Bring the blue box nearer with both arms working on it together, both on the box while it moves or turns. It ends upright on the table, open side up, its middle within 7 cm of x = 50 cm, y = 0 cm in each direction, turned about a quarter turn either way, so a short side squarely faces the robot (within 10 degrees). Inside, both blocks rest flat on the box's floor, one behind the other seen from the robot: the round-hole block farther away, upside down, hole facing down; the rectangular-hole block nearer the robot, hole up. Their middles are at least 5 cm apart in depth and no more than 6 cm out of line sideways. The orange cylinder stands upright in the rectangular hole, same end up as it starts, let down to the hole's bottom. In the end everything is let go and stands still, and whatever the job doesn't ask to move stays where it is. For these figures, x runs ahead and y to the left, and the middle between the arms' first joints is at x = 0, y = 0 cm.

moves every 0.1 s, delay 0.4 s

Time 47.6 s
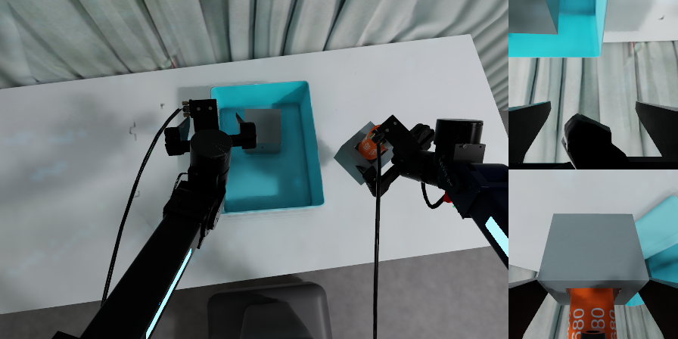C574 R562667307463580547424502436090 L477657326494551586400500493096

R473490506504509503490 L485489496
R469490506504511502490 L484490495501501500500
R460491505504512502490 L480486494
R469490506504508503490 L485489497
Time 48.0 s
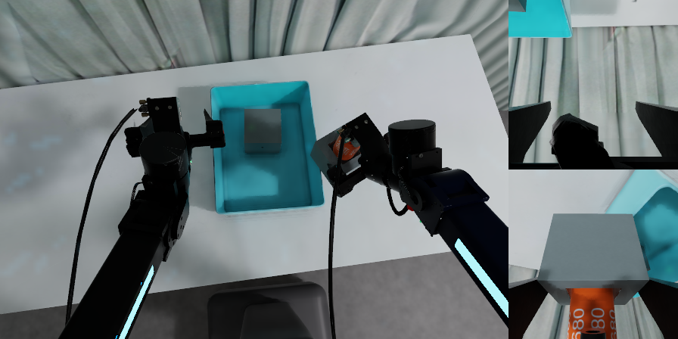C574 R546663305470581550415501448090 L463648323492547588400499491096

R472490508504510503490 L490491498
R470490509505513501490 L491493497500501501500
R461491506504513501490 L489489497
R470492503503509503490 L492490499
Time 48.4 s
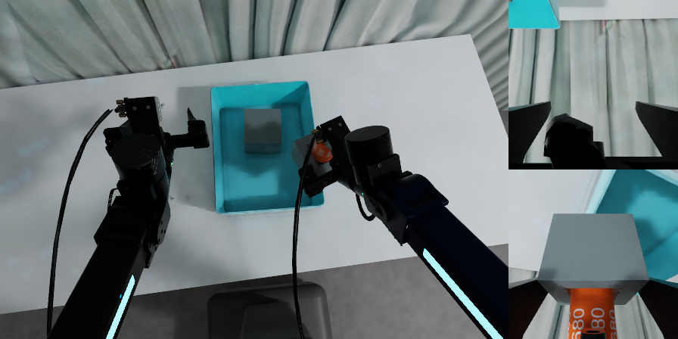C574 R532663303475581553410500457090 L455643321491545589401500490096

R475495504503510502490 L498495500
R473498506504513500490 L501497501
R464499505504514500490 L502497501
R473497503503509502490 L502497501
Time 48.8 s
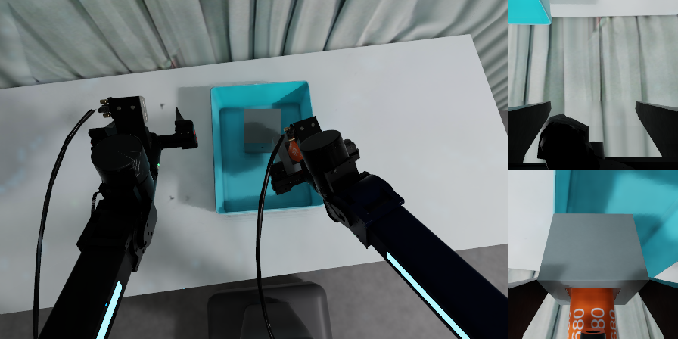C574 R522663304481581556406501467090 L452641320491545589401499490096

R487508505504509502490 L501498501
R494520508504511500490
R492528509504512500490
R491517505504508501490
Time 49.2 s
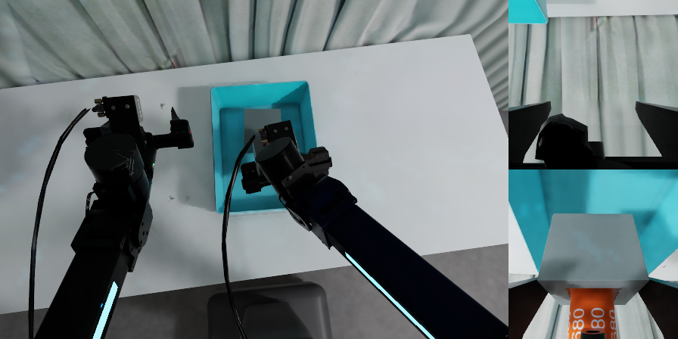C574 R510666303488581557403501478090 L451640320491545589400499490096

R495514507505505502490
R500519510506504501490
R501527509505503500490
R502528507504502500490
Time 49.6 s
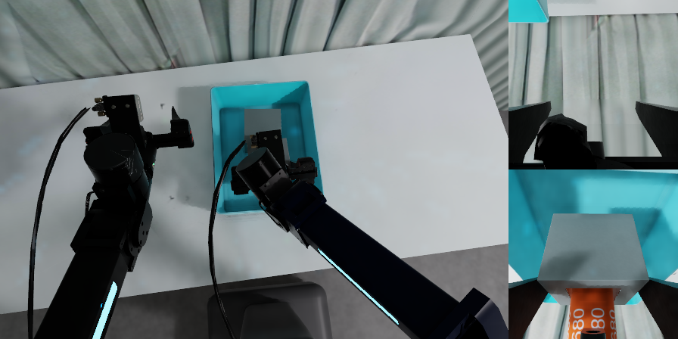C574 R507676303494582557401502488090 L451640320491545589400499491096

R500523509505502501490
R499514510506502501490
R499507508505502500490
R500501507504502500490
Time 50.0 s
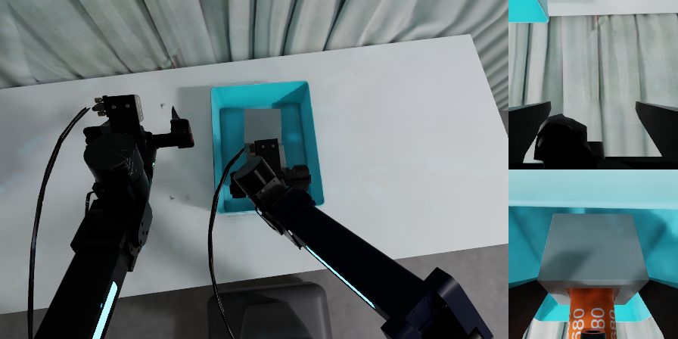C574 R506689303495582557401501489090 L451640320491545589400499491096

R500501505
R500501503502501500514
R501500503502501500507
R501500502501501500506
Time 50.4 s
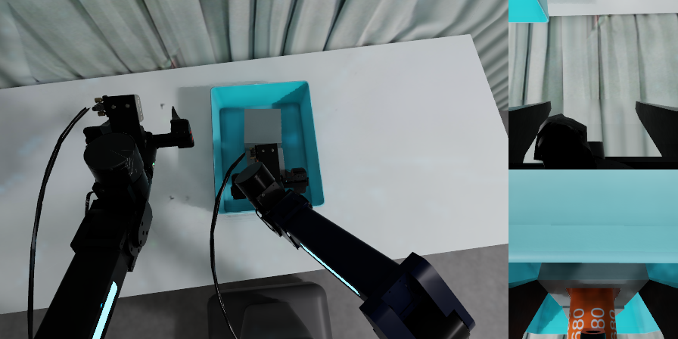C574 R506693304495580560400501490090 L451640320491545589400499491096

R502502500
R503502500
R503502500
R502492499
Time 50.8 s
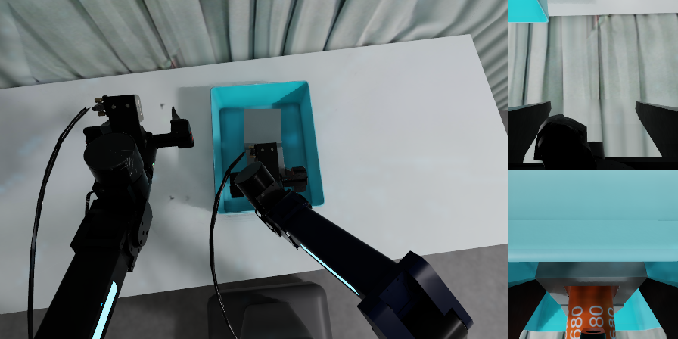C574 R505693305494579561400500491095 L451640320491545589400499491096

R501483499
R500468500
R499459502
R500470501
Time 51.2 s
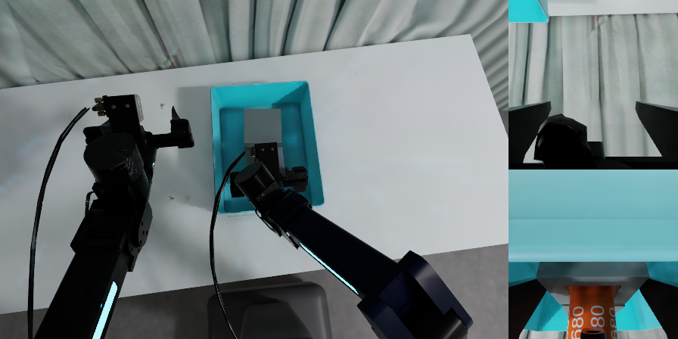C574 R506693305495579561400501491096 L451640320491545589400499491096

R503472500502500500500
R506469499503500499500
R507460500505500500500
R515463502506499500500
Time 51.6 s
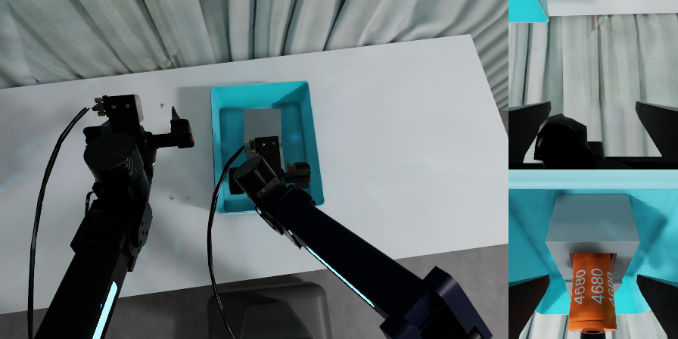C574 R506683306495579562400500491096 L451640320491545589400499491096

R523468502506499500500
R528470503506499499500
R516479503505499500500
R517481503505499500500
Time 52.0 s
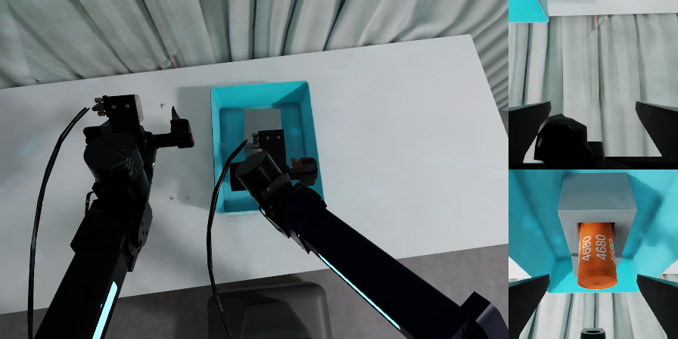C574 R508671305495576565400500492096 L451640320491545589400499491096

R523481502505499500500
R530475504507499501500
R517481504505498501500
R514483503505497501500
